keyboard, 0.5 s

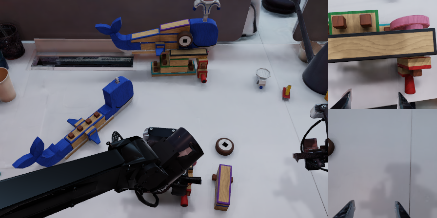R 341 539 332, -4 82 57, 100 -1 9, 40. L 2 587 288, 9 90 42, 99 -3 -14, 46. Camera 707, 1 77 64, 100 -1 0

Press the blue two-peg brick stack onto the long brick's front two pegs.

R> x1 L> d62 f9 s8 i1 e1 x1
